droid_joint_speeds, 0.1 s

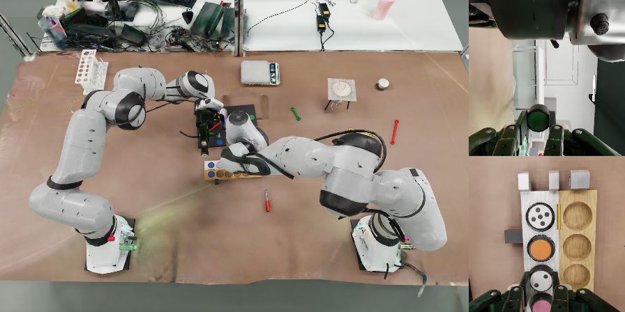R joints 93 41 -36 -108 36 138 125, 306 23 29, 0 0 -100, -100 -5 0, 29. L joints -17 59 -19 -77 -31 59 53, 290 150 172, -100 -3 -1, -1 0 100, 29. Camera -300 28 1286, 45 0 -89, 0 -100 0

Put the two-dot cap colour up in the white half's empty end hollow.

[0.16, -0.18, -0.18, -0.04, -0.17, -0.16, 0.11, 1.00, 0.00, 0.00, 0.00, 0.00, 0.00, 0.00, 0.00, 1.00]
